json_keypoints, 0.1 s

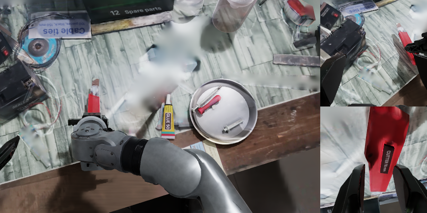R 276 147 38, 41 15 -90, -7 99 14, 29. L 219 290 190, 75 -28 -59, -32 -95 5, 82. Camera 159 1 713, 22 -1 -98, 3 -100 1
{"right": {"points": [227.5, 129.1, 146.5, 278.0, 122.8, 35.0, 274.7, 171.5, 41.7]}, "left": {"points": [128.4, 323.9, 261.2, 202.7, 242.0, 192.3, 234.8, 338.4, 187.4]}}

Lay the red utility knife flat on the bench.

{"right": {"points": [226.7, 130.1, 135.3, 278.0, 128.1, 25.1, 275.0, 166.0, 29.7]}, "left": {"points": [128.3, 324.0, 261.3, 202.7, 242.2, 192.3, 234.8, 338.7, 187.5]}}
